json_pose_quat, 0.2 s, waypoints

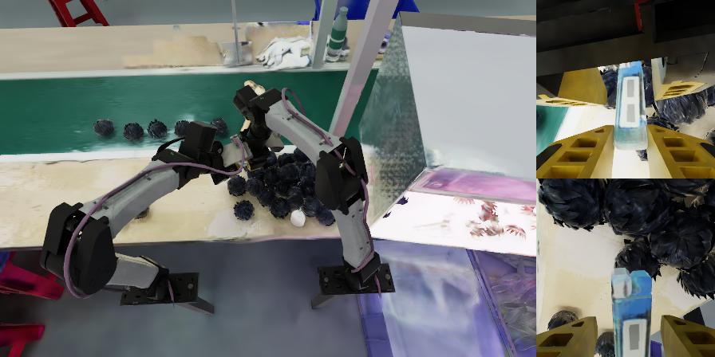R 340 22 145, -5 32 -95, -89 -44 -10, 40. L 318 56 162, 43 -53 -73, -89 -37 -27, 20. Camera -129 -18 865, 49 -2 -87, -5 -100 0
{"right": {"position": [0.340, 0.022, 0.145], "rotation": [0.125, -0.842, 0.515, 0.103], "gripper": 0.040}, "left": {"position": [0.318, 0.056, 0.162], "rotation": [0.087, 0.745, -0.557, 0.356], "gripper": 0.020}}

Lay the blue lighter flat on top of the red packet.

{"right": {"position": [0.339, 0.016, 0.157], "rotation": [0.125, -0.843, 0.514, 0.102]}, "left": {"rotation": [0.086, 0.745, -0.557, 0.356], "gripper": 0.008}}
